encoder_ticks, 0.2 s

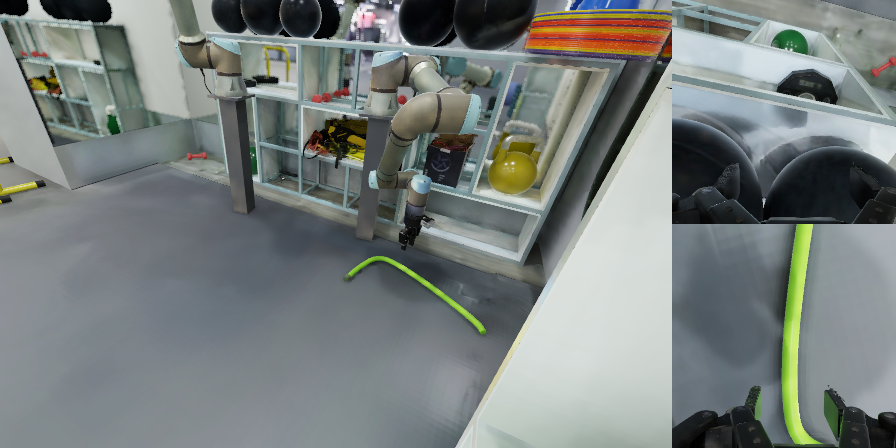R joints 290 11 115 -216 -90 140, -218 -593 136, 0 0 -100, -87 49 0, 54. L joints 110 -113 107 -110 -101 17, 373 592 1046, 47 -1 -88, -2 100 -2, 88. Camera -1374 -565 890, 83 22 -52, 29 -96 6
5352,2176,3352,-408,1022,3643,54,3297,757,3263,794,904,2240,88

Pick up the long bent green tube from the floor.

5353,2234,3275,-388,1022,3644,55,3297,757,3263,794,904,2240,88
